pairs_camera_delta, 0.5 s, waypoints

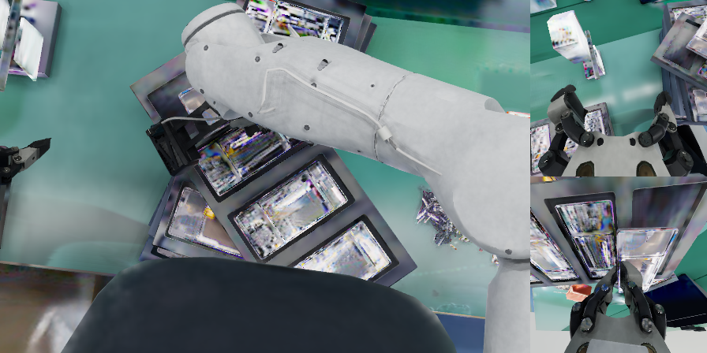R -34 -87 903, -2 14 99, -51 -86 11, 4. L -344 -71 846, 28 -64 72, 93 36 -4, 120. Camera 1056, 0 -17 -99

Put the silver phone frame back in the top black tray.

R: position x=-27 y=-8 z=+12 rotation rx=+0.7 ry=-1.4 rz=-1.5 grip=-4
